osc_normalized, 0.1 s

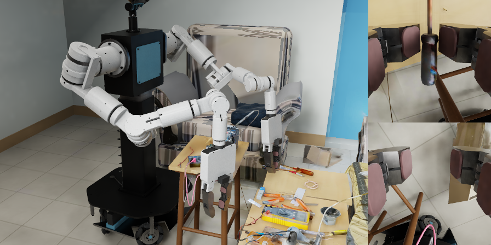R 592 -333 72, -1 0 -100, -41 -91 1, 60. L 690 173 43, 15 -10 -98, -19 -98 7, 22. Base. Camera 1106 -1626 956, -43 84 -34, 89 46 0

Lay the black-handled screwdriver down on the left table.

[0.000, 0.000, 0.000, 0.000, 0.000, 0.000, -0.24, 0.005, -0.006, -0.036, 0.004, 0.001, -0.002, 0.57, 0.000, 0.000, 0.000]
